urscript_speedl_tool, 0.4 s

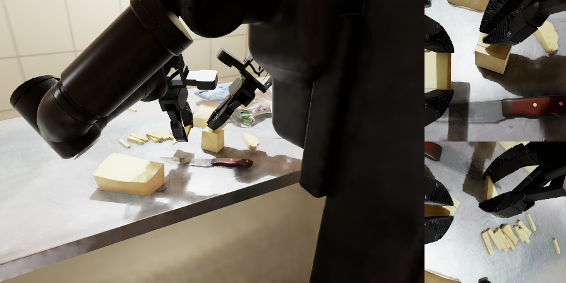R 1 428 918, -64 76 -5, -9 0 100, 14. L -77 435 875, 19 94 27, -19 30 -93, 52. Camera 504, 0 47 88, 100 0 0

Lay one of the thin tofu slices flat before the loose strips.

speedl(in_tool([-0.001, 0.000, 0.000, 0.00, 0.00, 0.00]), a=5) # right
rq_move(220) # right
speedl(in_tool([-0.046, 0.000, 0.045, -0.44, -0.54, 0.97]), a=5) # left
rq_move(135) # left
